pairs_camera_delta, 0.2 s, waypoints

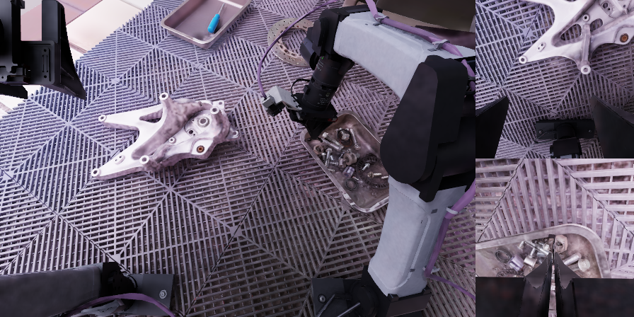R 187 -60 572, -17 67 73, -10 -75 66, 2. L -280 -104 340, 3 -3 100, 100 2 -3, 87. Camera 565, -1 -44 -90

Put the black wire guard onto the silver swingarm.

R: position x=-13 y=+5 z=-1 rotation rx=-5.9 ry=+3.8 rz=+14.5 grip=-2 | L: position x=+0 y=+0 z=+0
